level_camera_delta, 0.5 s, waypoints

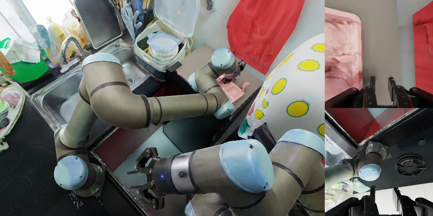R -67 510 69, -67 74 2, 15 17 -97, 32. L 383 744 600, 52 77 37, 63 -64 44, 24. Camera 970, 1 88 48, 100 -1 0

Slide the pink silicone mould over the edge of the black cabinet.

R500500500500500500499 L489516495500500500501
